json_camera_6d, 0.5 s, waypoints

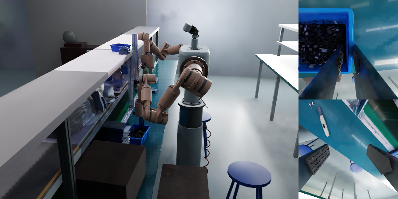R -9 -194 2295, 5 95 32, -52 -25 82, 82. L -53 173 1875, 0 94 34, 28 -32 90, 19. Camera 873, 0 -94 -34
{"right": {"position": [-0.009, -0.194, 2.295], "rotation": [-0.854, 0.207, -0.478, -0.519, -0.252, 0.817], "gripper": 0.082}, "left": {"position": [-0.053, 0.173, 1.875], "rotation": [-0.960, -0.091, 0.263, 0.279, -0.322, 0.905], "gripper": 0.019}}

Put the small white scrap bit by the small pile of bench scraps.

{"right": {"position": [-0.009, -0.194, 2.295], "rotation": [-0.854, 0.207, -0.478, -0.519, -0.253, 0.817], "gripper": 0.082}, "left": {"position": [-0.089, 0.097, 1.895], "rotation": [-0.958, -0.104, 0.267, 0.286, -0.332, 0.899], "gripper": 0.017}}
